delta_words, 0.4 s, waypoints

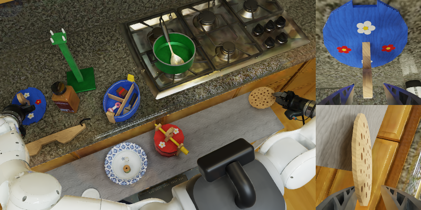R 569 1017 572, -55 53 65, -50 -83 26, 24. L -574 888 458, -29 68 68, -92 0 -39, 35. Camera 977, 0 89 46, 100 0 0

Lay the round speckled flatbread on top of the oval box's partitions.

R left 2 up 4 away 1 tipaway 0 close 23 L right 1 up 1 tipaway 0 open 1
